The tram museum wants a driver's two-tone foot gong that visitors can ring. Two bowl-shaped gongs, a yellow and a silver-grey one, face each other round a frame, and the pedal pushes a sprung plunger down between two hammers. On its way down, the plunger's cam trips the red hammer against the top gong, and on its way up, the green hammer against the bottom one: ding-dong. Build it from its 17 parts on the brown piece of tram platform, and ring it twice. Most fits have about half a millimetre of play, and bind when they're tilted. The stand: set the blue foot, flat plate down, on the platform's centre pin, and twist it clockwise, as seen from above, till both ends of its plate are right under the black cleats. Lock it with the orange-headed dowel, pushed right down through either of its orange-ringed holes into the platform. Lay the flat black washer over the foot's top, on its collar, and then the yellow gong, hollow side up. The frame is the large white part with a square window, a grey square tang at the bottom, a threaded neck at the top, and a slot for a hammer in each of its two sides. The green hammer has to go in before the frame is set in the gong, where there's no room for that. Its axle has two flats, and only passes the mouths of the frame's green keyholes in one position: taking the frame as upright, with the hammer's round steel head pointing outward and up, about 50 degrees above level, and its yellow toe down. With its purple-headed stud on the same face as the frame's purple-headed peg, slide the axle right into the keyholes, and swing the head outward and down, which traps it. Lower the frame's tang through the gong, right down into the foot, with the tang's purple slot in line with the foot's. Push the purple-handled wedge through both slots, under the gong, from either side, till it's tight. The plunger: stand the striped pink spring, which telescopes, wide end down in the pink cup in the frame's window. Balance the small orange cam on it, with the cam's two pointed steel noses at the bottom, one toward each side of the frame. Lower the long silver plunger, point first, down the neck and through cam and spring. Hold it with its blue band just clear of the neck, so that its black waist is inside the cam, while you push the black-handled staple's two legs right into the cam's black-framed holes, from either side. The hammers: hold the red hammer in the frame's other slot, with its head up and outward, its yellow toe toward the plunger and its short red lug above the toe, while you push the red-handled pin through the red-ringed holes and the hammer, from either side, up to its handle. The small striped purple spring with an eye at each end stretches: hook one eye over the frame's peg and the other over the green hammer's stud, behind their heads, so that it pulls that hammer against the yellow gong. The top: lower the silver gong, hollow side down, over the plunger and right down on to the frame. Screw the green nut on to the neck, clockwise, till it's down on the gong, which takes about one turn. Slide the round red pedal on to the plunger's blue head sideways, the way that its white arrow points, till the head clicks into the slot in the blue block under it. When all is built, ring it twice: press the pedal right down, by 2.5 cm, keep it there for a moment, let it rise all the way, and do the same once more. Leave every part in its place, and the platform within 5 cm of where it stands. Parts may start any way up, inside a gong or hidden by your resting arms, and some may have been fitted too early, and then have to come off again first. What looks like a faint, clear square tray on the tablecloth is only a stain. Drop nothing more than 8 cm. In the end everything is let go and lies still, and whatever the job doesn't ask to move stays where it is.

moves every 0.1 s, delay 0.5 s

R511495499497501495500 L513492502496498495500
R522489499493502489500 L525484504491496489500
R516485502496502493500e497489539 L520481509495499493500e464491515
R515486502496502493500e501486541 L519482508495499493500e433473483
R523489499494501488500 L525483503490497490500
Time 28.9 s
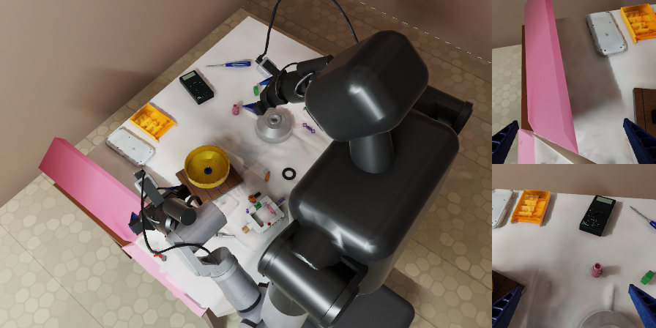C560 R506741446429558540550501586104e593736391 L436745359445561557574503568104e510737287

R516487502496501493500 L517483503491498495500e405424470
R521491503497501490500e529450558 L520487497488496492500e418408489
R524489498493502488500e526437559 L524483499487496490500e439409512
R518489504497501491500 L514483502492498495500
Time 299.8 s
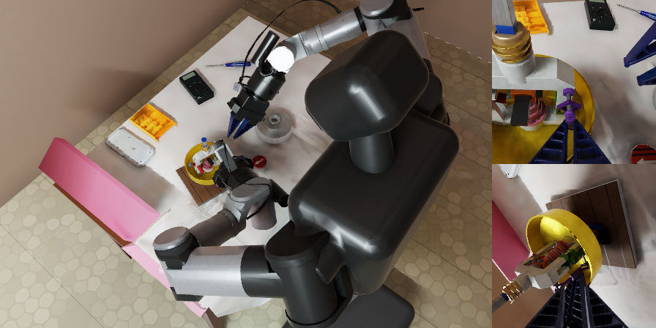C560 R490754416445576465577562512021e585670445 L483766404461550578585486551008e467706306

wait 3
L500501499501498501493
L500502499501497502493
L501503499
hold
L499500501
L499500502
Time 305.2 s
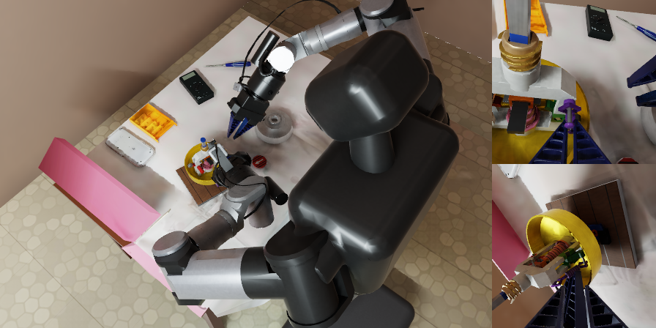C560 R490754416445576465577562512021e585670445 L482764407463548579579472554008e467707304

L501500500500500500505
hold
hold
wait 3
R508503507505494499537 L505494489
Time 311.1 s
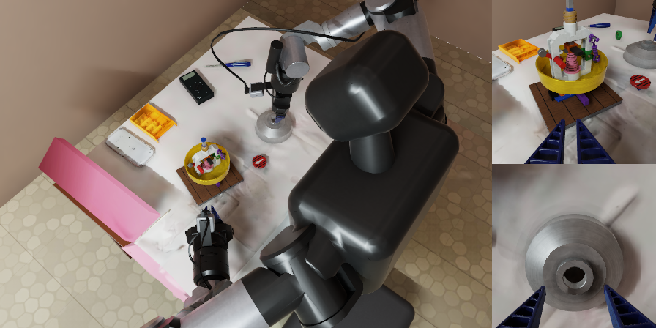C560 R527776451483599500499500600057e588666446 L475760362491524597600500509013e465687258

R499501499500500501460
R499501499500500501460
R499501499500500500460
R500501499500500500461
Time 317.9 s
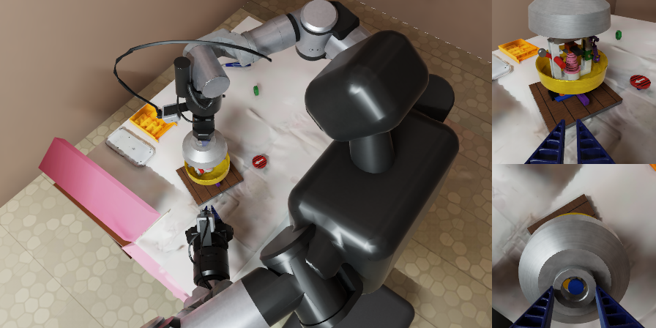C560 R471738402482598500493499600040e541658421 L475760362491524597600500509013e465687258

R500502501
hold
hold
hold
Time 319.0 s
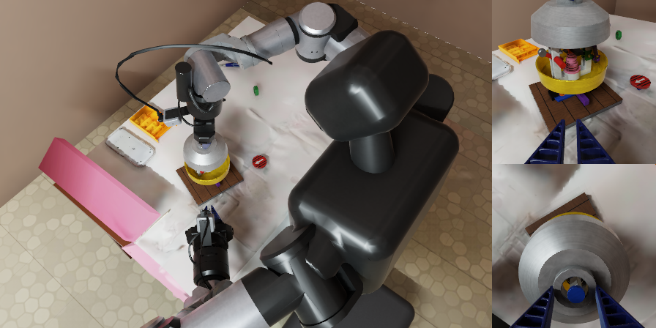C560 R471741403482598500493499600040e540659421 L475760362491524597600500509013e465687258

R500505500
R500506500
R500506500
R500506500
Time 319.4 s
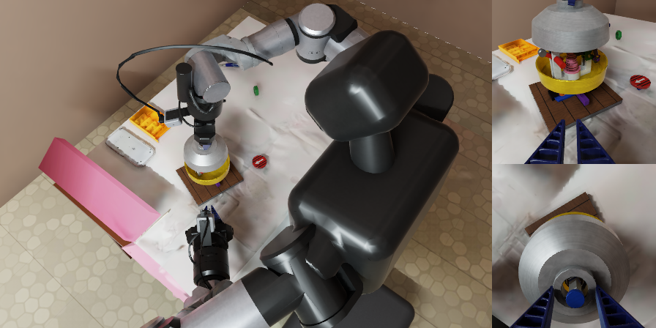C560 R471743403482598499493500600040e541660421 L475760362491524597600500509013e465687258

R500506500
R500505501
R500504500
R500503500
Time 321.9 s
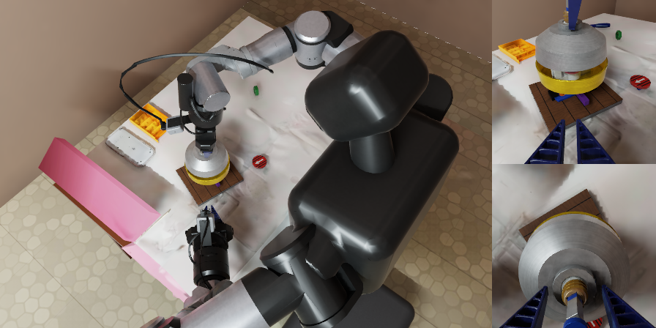C560 R472750403483599499493500600053e540663421 L475760362491524597600500509013e465687258

R508481514501507502477 L506494508498492490500
R513497527501513503477 L507493510498492488500
R513504523501509501487 L506493509499494491500
R512510520501509500500 L505492508499494493500
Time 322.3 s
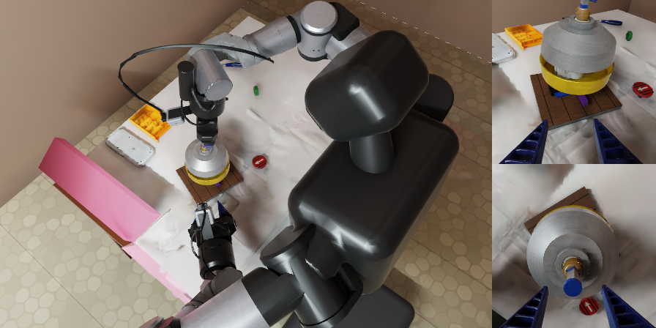C560 R475736403484599499493500600053e544657424 L476760365482533593596484524046e465687259

R511515525501512501500 L506494508497493490500
R512515525500511501500 L506493509498494491500
R512515523500511501500 L505493509499494492500
R512516526501513501500 L505495508498492490500
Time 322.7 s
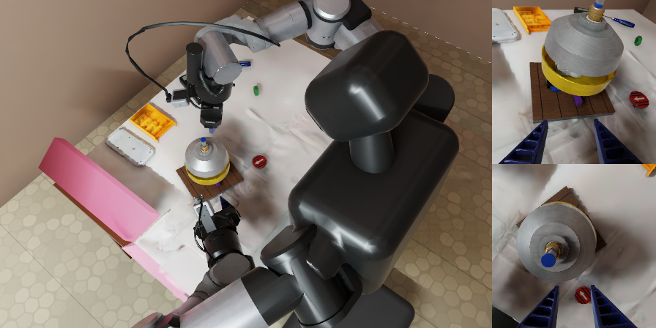C560 R478733411481598502505498600031e548654428 L477758367478539589590473534046e464688261

R512514522501510501500 L505494508499494492500
R511514522501510501500 L506493508499494492500
R512516526501512501500 L505494508497492489500
R512515524500511501500 L506493509498494491500
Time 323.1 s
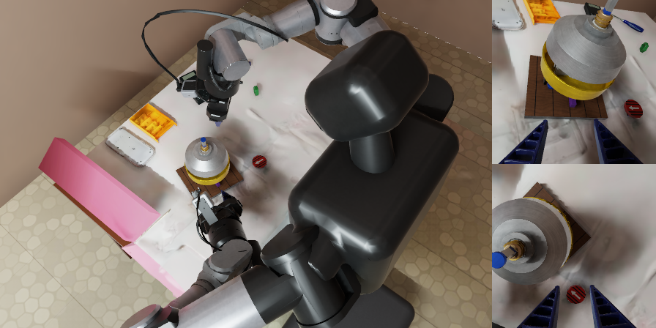C560 R482738421480598507522498598030e554655432 L479757369474546585581463545047e463688265

R512514523500511501500 L504493509499494492500e498505510
R512516526501512501500 L505494508498492490500e498506512
R512515523501510501500 L505494507498493492500
R512515524501511501500 L506493508498494492500
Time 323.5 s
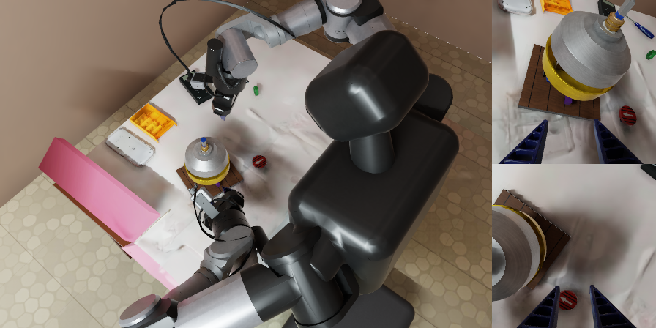C560 R487744431480597512539497592030e558657436 L481756372472554579569454556047e461690269

R513516527501513501500 L505494509498492490500
R512514524500511501500 L504493509499494492500
R511514525500511501500 L504494508498494491500
R512516528501513502500 L504495508497492489500
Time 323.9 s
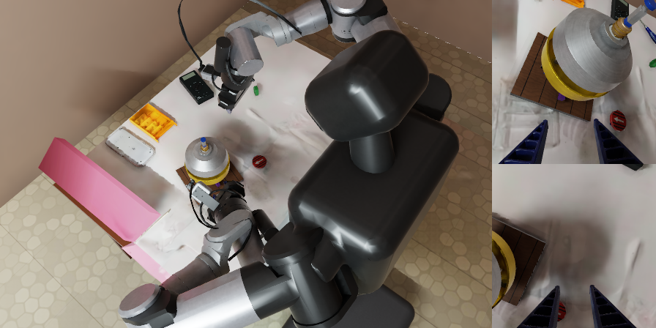C560 R492751442480597516554497584030e563660439 L482755374471562573555448566047e460691276

R512514525501511501500 L502494508499493492500
R512514524501511501500 L502494507499493493500e500504511
R512516527501513502500 L504496507497492490500
R514515525501511500500 L503495509498493492500
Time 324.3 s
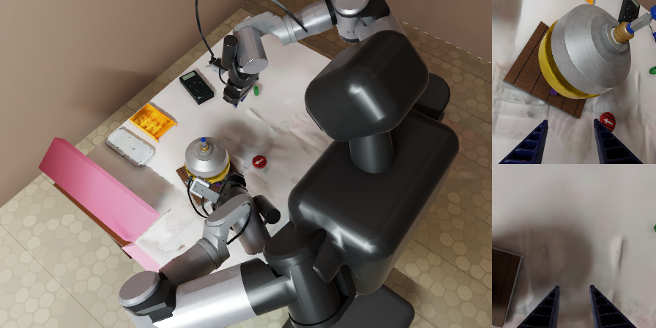C560 R496756450481596520566497575030e566662440 L484754376473568568542445573047e459691281

R513514525501512501500 L502494509498493492500
R512516528501513502500e505515502 L505495508497491489500
R512515524501511500500 L501494508498493492500
R511513522500512501500 L502495508498493492500
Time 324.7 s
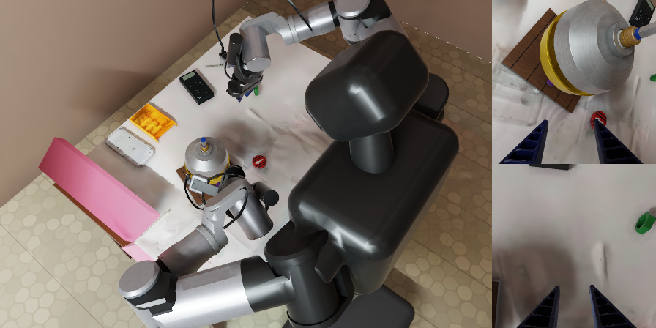C560 R501762461483596524578498562030e568665441 L486752379476575562525444579047e458691286

R510514525500513502500 L503495508498491490500
R511514524501511501500 L503495508498493492500
R510514523501511502500 L502496507498493492500
R511515524501512502500 L503496507498493491500e502505509
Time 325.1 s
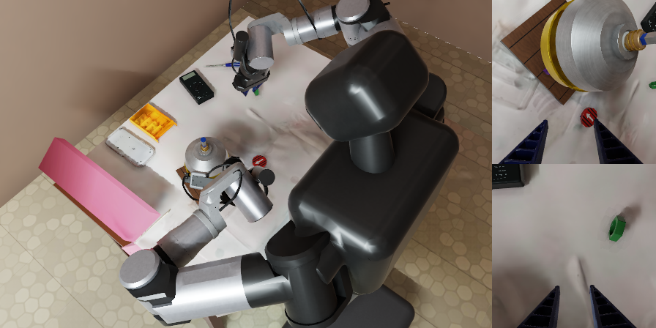C560 R506768472487595529588497548030e570670442 L488750381479580556509445583047e458691292

R512514524501511501500 L502495507498493492500e503506508
R504507512500506501500 L502498504499496495500
R501502504 L503497505498494493500
L506496507496490488500
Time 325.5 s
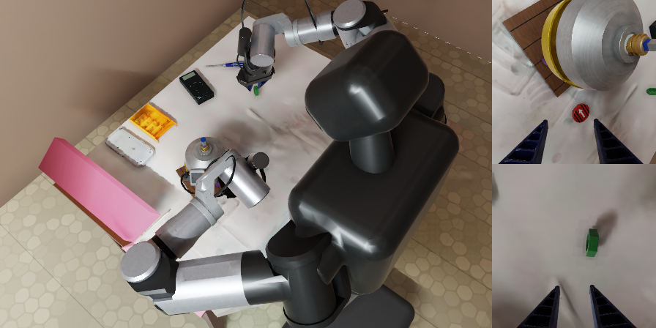C560 R510773481489594531594500533030e569674441 L489749384484585550492448585047e458691296

L505493511496489487500
L504494511496489487500
L501496507498493492500
L501496506498494493500
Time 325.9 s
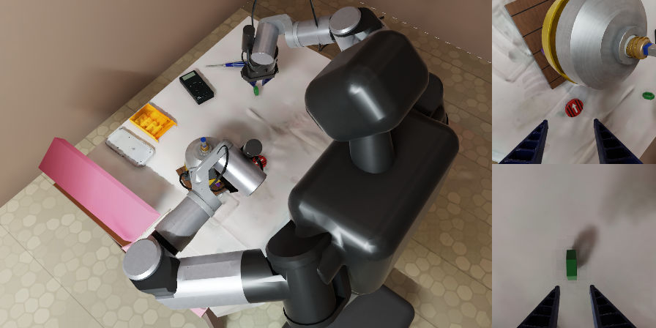C560 R513776487492594533597500524030e568678441 L491748385490588546479453586047e459692299

L504497506498493491500
L503496507498493492500
L503497505498494493500
L503496505498495493500
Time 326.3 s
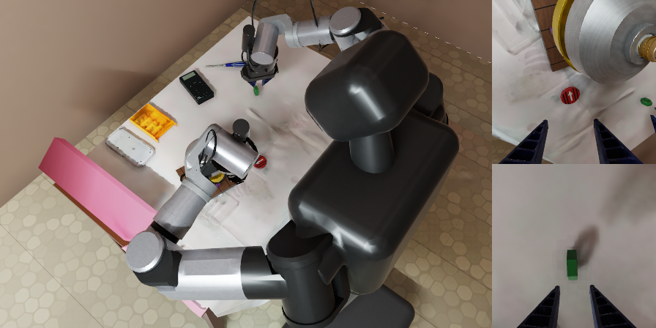C560 R513776487492594533597500523030e568678441 L493746389499592540461463584047e460692304

L503497505498495493500
L502497506498494493500
L502498504499496496500
L500498502
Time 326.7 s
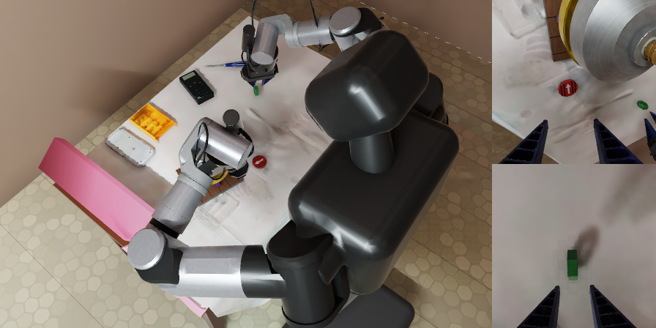C560 R513776487492594533597500523030e568678441 L494745391506593537449471581047e460692306

hold
Le502505501
Le502505501
hold
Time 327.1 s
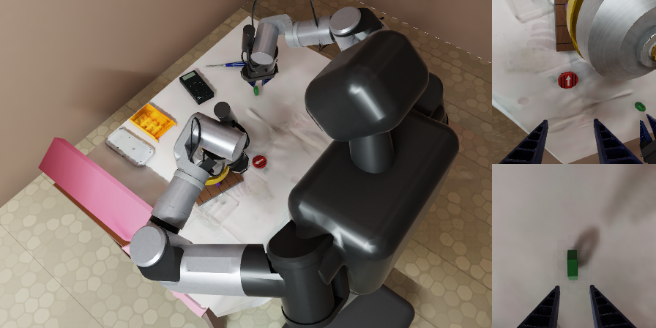C560 R513776487492594533597500523030e568678441 L495744393511593535441478578047e461693307

hold
hold
R499508501500499500500
R498516503
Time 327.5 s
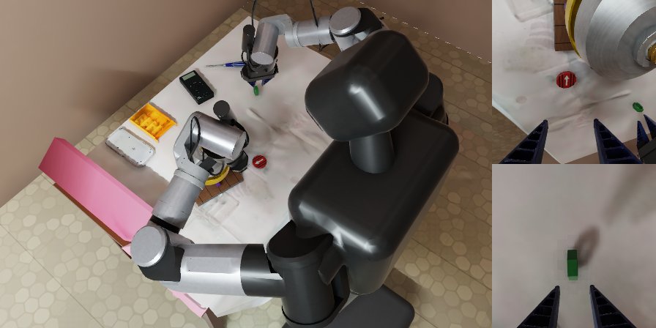C560 R513776487492594533597500523030e568678440 L495744393511593535441478577047e461693308

R500518503501499499500
R500514504
R500510503
R501507502
R500503501
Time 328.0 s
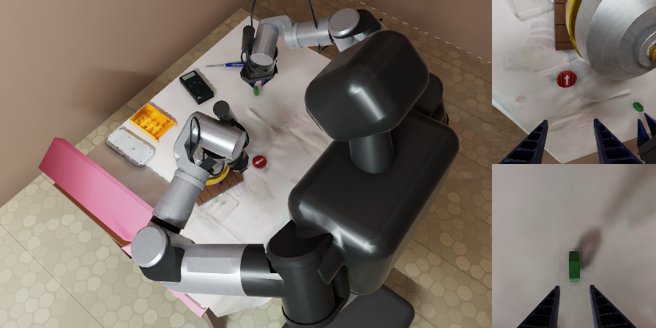C560 R512780487491594532597500525030e567680440 L495744393511593535441478577047e461694308

hold
R500500501500500500470
R500500500500500500470
R500500500500500500484
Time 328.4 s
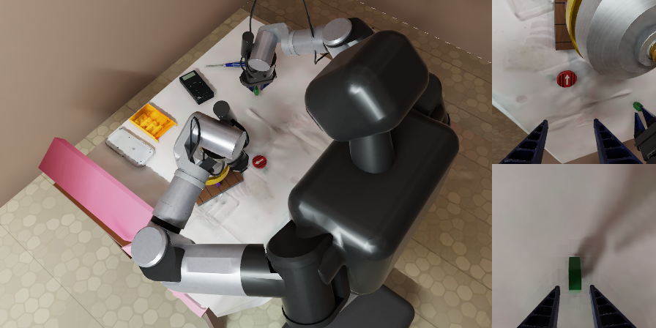C560 R512784489492594533597500525030e564684438 L495744393511593535441478577047e461694308

R500500500500500500490
R500500500500500500490
R500500500500500500490
R500490498 L507508511
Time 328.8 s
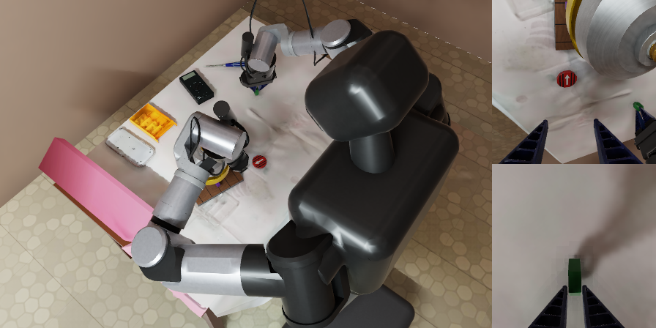C560 R512785489492594533597500525011e564684437 L495744393511593535441478577047e462694308

R500479496 L515515521
R500478498 L514515519
R499485488497495504490 L512515519
R500489479493492508490 L514517523
R500492480493494507490 L514515519
R500494475493493508490 L505507509
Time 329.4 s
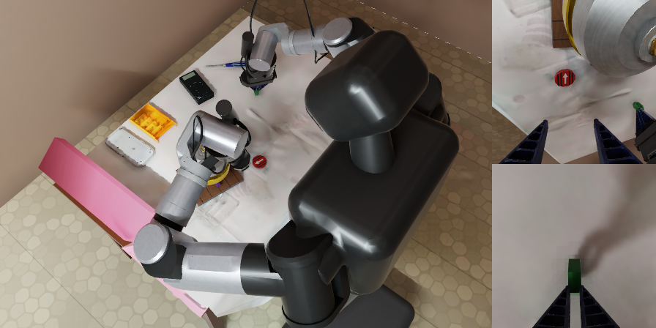C560 R512781488491594533597500525011e567682439 L499747397511593536441478578047e463696312

R498493468492491511490 L499502502
R500493465491490511490 Le502504500
R499493465490490511490 Le502504500
R500492466490491511490
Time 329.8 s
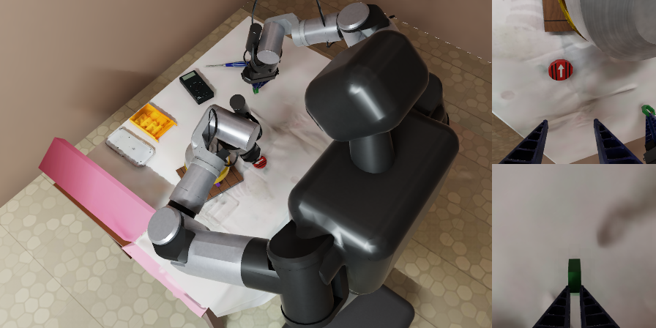C560 R511776482482595526594510532011e576676443 L505753405512593535441478578047e468698319

R501492466490491511490
R500492466490491511490
R500492468491491511490
R500492468491491512490
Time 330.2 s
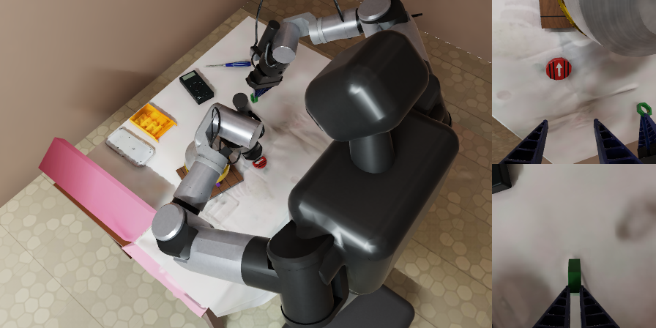C560 R510772466461592507584532543011e589674445 L505753406511593535441478578047e469699320

R500492467491491511490
R501493467490491511490
R501492466490491511490
R501493467490491510490
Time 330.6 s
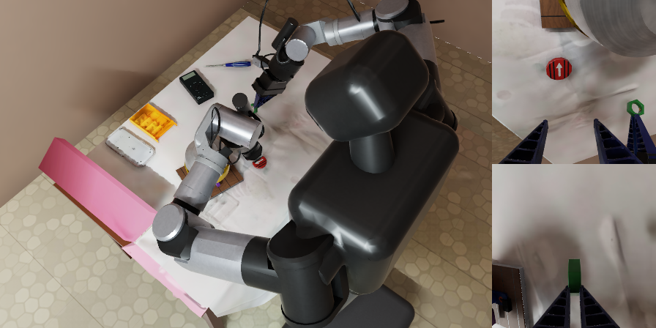C560 R509769454448585490572550548011e598675445 L504753406511593535441478578047e469700320

R500492466490490511490
R500492468490491511490
R501493468490492511490
R500493470491492510490
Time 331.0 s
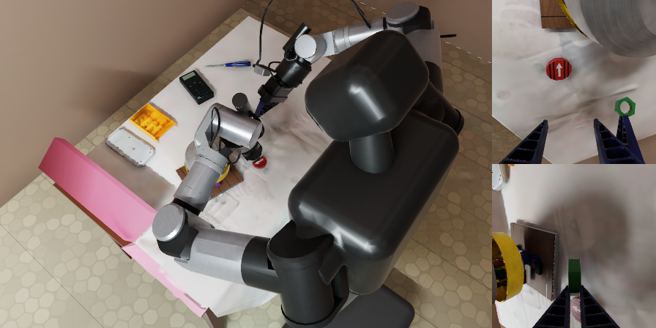C560 R509766440436572471555568549011e604681443 L504753406511593535441478578047e469700320

R501495475493493508490
R500495481494494507490
R501497489496497503490
R500498492497498502490
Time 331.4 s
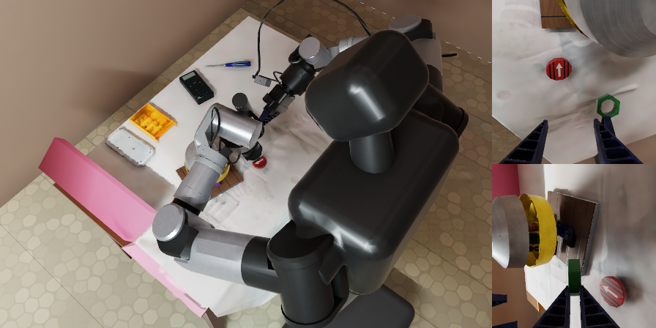C560 R508761424431553451532584544011e607689441 L504753406511593535441478578047e469700320

R500497490497497504490
R501498489497497504490
R501498491498498502490
R500498493498498502490
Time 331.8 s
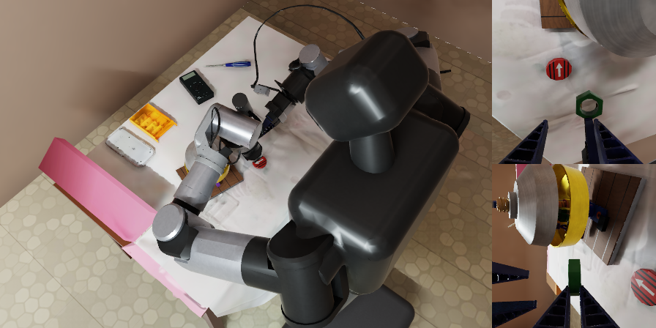C560 R508760417431544443523589540011e607695439 L504753406511593535441478578047e469700320

R500497492498497502490
R501498494498498502490
R500498494498498502490
R500499494
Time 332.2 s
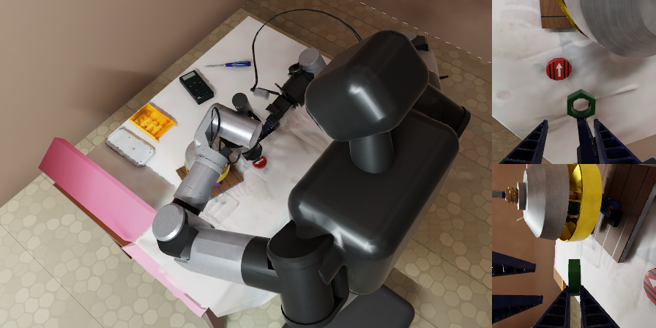C560 R508759414430538439518591538011e606697438 L504753406511593535441478578047e469700320

R500499497
hold
hold
hold
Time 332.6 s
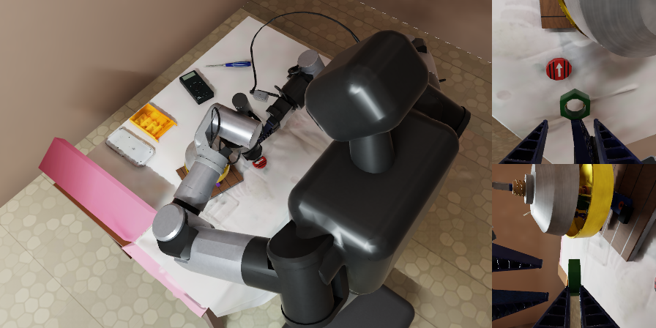C560 R508758411431534436513593535011e606699437 L504753406511593535441478578047e469700320

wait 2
L500504502
L501508503
L502511503
L502511503500500499500
L502508502
L502506501
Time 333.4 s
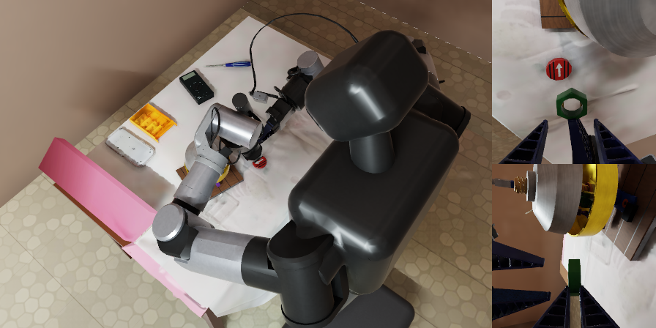C560 R508758410431534436513593535011e605699437 L504753406511593535441478577047e469700321

L502506502
L502507502
L502505500
L502505500
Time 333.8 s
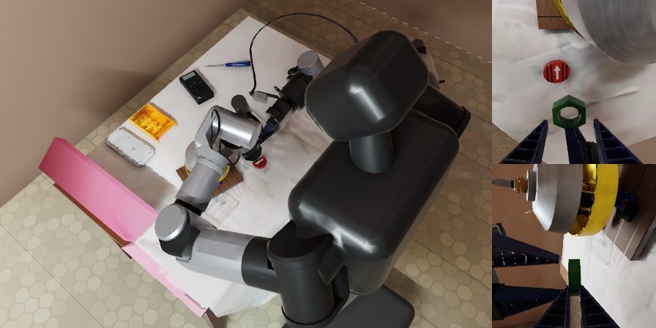C560 R508758410431534436513593535011e605699437 L504757408512593536440478577047e470701321

L501505502
L501504501
L501502500
L502501500500501500460
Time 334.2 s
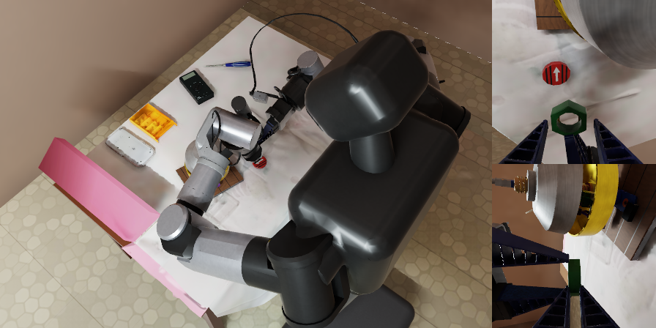C560 R508758410431534436513593535011e605699437 L505759408512593536440478577047e471702321

L502501500500501500460
L501501500501500500467
L501501500501500500467
L501500500500500500467
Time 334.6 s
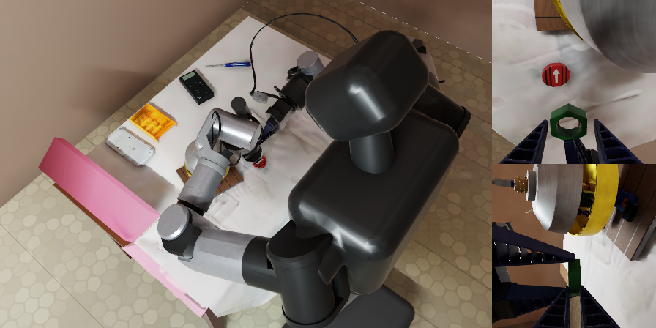C560 R508758410431534436513593535011e606699437 L505760409512593536440478577047e471703321

hold
hold
hold
hold
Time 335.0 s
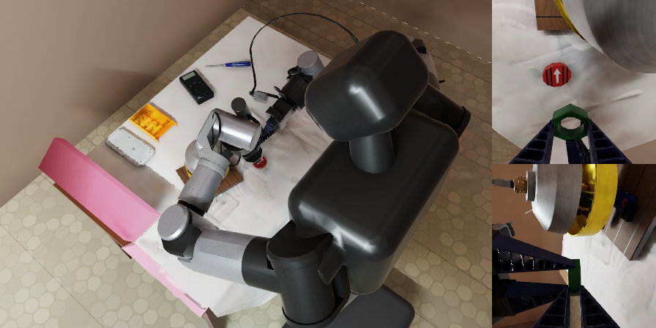C560 R508758410431534436513593535011e606699437 L505760408512593536440478577034e471703321

R500500499500500501514
R500500499500500501512
R500500500500500500509
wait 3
R505497508 L493498496499498500490
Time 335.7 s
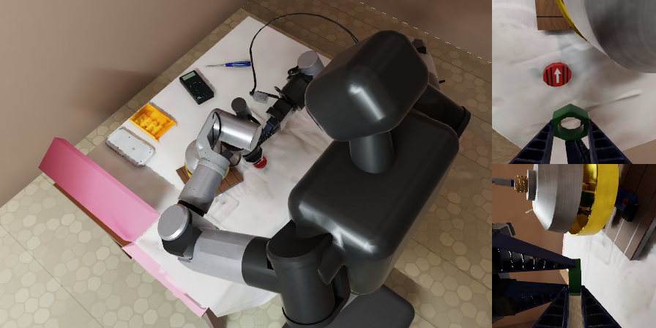C560 R508758410432534435512593535022e606699437 L505760408512593536440478577034e471703321

R511494513 L487495492498495499490
R513494520500505500500 L485485493496489499490
R513494522500510500500 L487477496495485499490
R508497521500513500500 L488472500495485499490
R503499518500515500500 L489473500494485499490
R501499517500516500500 L487474500494485499490
